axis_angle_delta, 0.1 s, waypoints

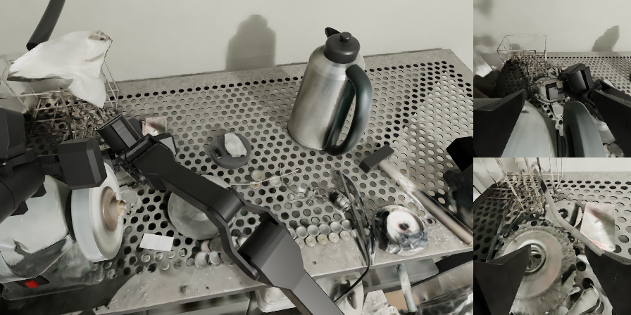R 542 179 61, 71 31 -63, 30 -94 -13, 71. L 359 219 314, 83 -3 -56, -3 -100 1, 86. Camera 65 -5 666, 56 -10 -82, -17 -99 1

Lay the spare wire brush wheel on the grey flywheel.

right position: 0.4 0.7 -1.5; rotation: 0.17 -0.67 0.72 1.4
left position: 0.0 0.0 0.0; rotation: -0.21 -0.76 0.62 0.1
